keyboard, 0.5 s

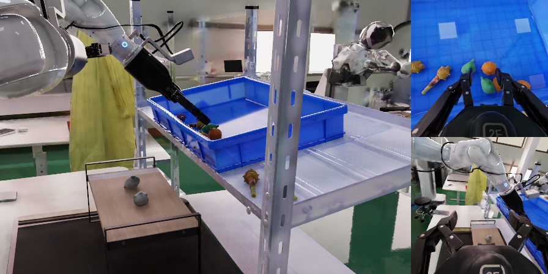R -251 76 809, -17 12 98, 97 -16 19, 94. L -3 256 1063, 73 68 11, 20 -6 -98, 46. Camera 620, 0 27 96, 100 0 0

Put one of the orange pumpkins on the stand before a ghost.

L> d25 f26 s6 i4 l2 x4
